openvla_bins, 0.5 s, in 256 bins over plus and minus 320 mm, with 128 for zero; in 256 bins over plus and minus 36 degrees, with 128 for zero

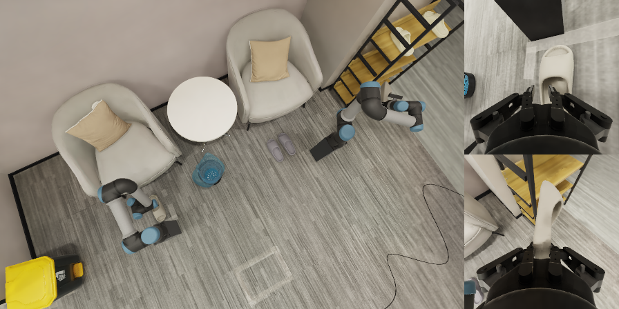R 1222 -407 1926, 15 -25 96, 96 26 -9, 20. L -741 501 2302, 49 31 81, -80 54 27, 32. Camera 1869, 0 -25 -97

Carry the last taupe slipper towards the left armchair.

108 128 126 129 109 144 0 128 128 128 128 128 128 97
